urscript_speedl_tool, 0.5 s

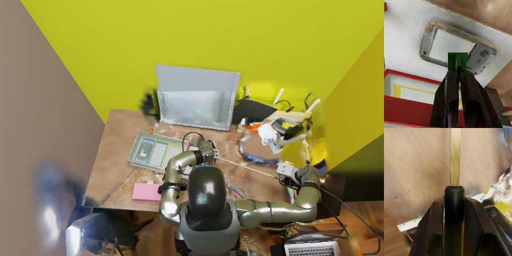R 405 1045 315, -23 97 9, 41 1 91, 18. L 8 1095 434, -17 99 -2, 9 0 -100, 4. Camera 1156, -2 87 50, 100 2 0

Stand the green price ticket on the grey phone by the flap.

speedl(in_tool([0.000, 0.000, 0.000, 0.00, 0.00, 0.00]), a=5) # right
rq_move(255) # right
speedl(in_tool([-0.001, 0.002, 0.015, 0.00, 0.00, 0.00]), a=5) # left
rq_move(255) # left
